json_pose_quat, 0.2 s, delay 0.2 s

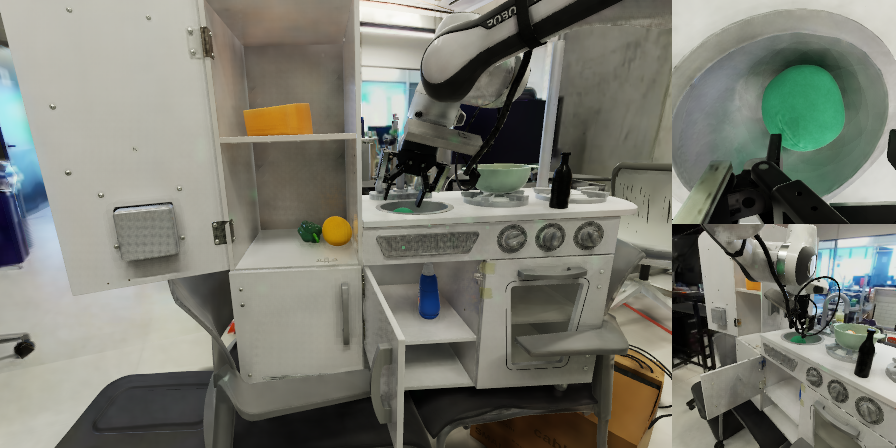R 858 50 280, 30 16 -94, 26 93 24, 70. Camera 235 394 411, 93 -29 -25, -30 -95 -3
{"arm": {"position": [0.858, 0.050, 0.280], "rotation": [0.139, 0.149, 0.974, 0.103], "gripper": 0.070}}

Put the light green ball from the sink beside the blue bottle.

{"arm": {"position": [0.868, 0.044, 0.237], "rotation": [0.143, 0.152, 0.973, 0.102]}}
